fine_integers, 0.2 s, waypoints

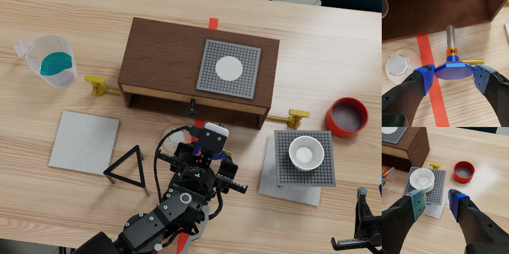R 224 -271 250, 84 22 -50, 26 -97 0, 25. L 298 -36 60, 68 -16 -71, -24 -97 -1, 44. Camera 66 -31 899, 31 5 -95, 16 -99 0
22406,-27082,25007,-25926,-3431,-15017,2482,29761,-3591,6025,28119,-3510,11531,4387

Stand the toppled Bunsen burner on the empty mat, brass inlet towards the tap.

22407,-27018,25048,-25939,-3357,-14977,2614,30030,-3769,6404,27983,-3511,11657,0
